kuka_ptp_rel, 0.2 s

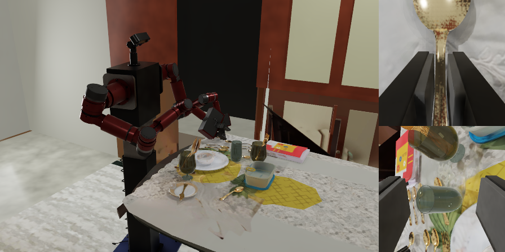R joints 158 -97 23 73 30 -67 -81, 557 -51 208, 64 42 -65, -18 -74 -65, 46. L joints -103 -84 122 -112 -12 99 -3, 453 322 31, 29 -19 -94, -56 -83 0, 8. Camera 937 -1680 859, -32 88 -34, 94 34 0

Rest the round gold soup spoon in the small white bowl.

R: GRIP(45.6)
L: PTP_REL {A1 -2.21, A2 -0.98, A3 0.75, A4 1.43, A5 0.21, A6 1.31, A7 -0.98}
L: GRIP(1.5)
